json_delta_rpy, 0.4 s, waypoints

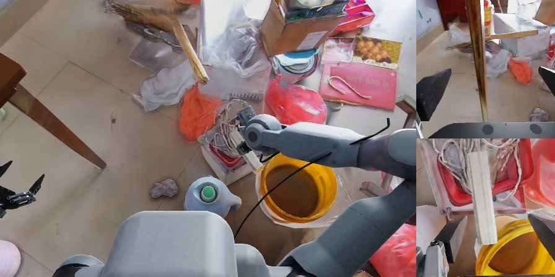R 449 -191 343, 24 -5 -97, 46 -87 16, 77. L 303 461 534, 90 -34 -28, -36 -93 -3, 101. Camera 39 -39 1431, 37 0 -93, 1 -100 0

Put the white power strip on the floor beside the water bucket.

{"right": {"position": {"x": -1.6, "y": 26.3, "z": -13.6}, "rotation": {"roll": -3.6, "pitch": 4.8, "yaw": 0.7}, "grip": 0.69}}
